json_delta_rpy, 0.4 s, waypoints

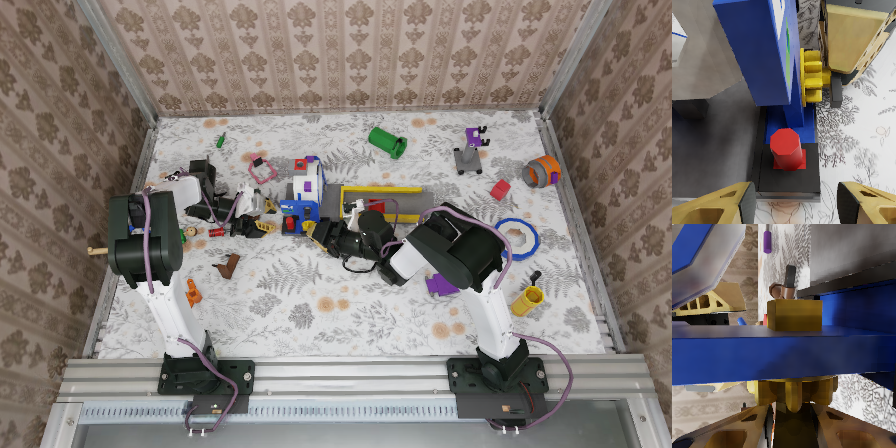R 317 83 48, 36 90 -24, 1 -26 -96, 17. L 351 184 68, 5 -87 -50, -99 0 -11, 38. Camera -158 1 948, 49 3 -87, 0 -100 -3

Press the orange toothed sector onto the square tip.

{"right": {"position": {"x": 0.4, "y": 0.2, "z": 0.0}, "rotation": {"roll": 0.2, "pitch": -0.5, "yaw": 0.0}, "grip": 0.38}, "left": {"position": {"x": -0.1, "y": 0.0, "z": 0.0}, "rotation": {"roll": 0.0, "pitch": 0.1, "yaw": 0.0}}}
